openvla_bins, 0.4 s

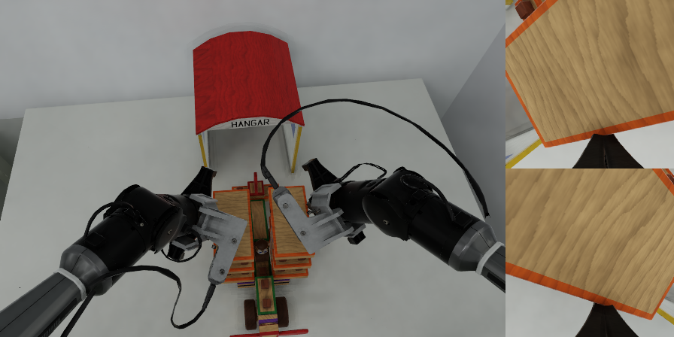R 105 57 673, -29 10 95, -54 -84 -8, 0. L -79 71 666, 20 6 98, -37 93 2, 0. Camera 772, 0 -51 -86

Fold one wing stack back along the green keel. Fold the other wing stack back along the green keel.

128 128 128 129 128 128 0 128 128 128 128 127 128 0
